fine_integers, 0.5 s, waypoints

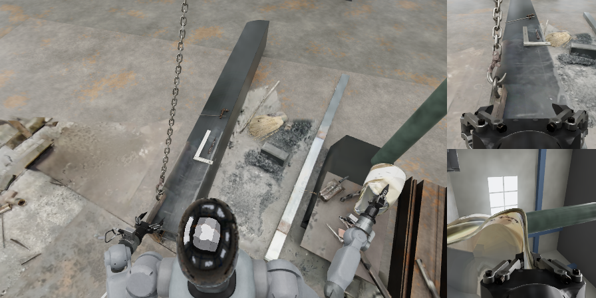R 464 -785 310, 77 -53 36, -36 10 93, 11. L 303 331 156, 79 -21 -57, -25 -97 1, 97. Camera -105 -39 1382, 56 3 -82, 6 -100 0
46420,-78473,31002,11529,5155,9506,1126,30348,33131,15641,26581,-3239,13857,9660

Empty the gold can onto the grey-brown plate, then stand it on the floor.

50429,-72244,31935,13218,6917,9813,0,30348,33131,15641,26581,-3239,13857,9660
